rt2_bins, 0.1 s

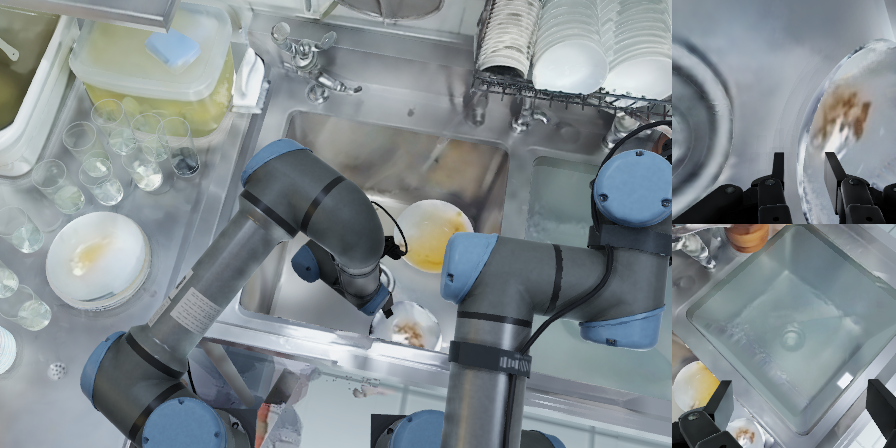R 282 -448 795, 27 -40 -87, -82 -57 0, 88. L 387 -149 38, -48 -40 -78, -60 -50 62, 29. Camera -113 -48 1632, 42 2 -91, 4 -100 0

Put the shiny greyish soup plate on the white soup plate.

0 128 128 128 128 128 128 0 128 128 128 128 128 128 180
